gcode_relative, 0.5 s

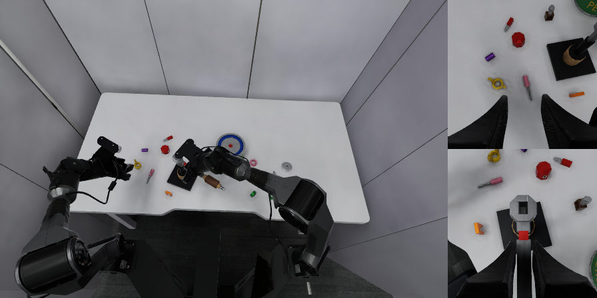R 283 91 145, 28 46 -84, 85 -53 -1, 14. L 269 307 176, 50 -29 -82, -50 -87 1, 32. Camera -89 -22 936, 50 -1 -87, 2 -100 2

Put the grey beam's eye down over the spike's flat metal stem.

T1 G91 G1 X0.2 Y-0.5 Z-11.8 A0.0 B0.0 C0.0 S0.0
T2 G91 G1 X0.0 Y0.0 Z0.0 A0.0 B0.0 C0.0 S31.5
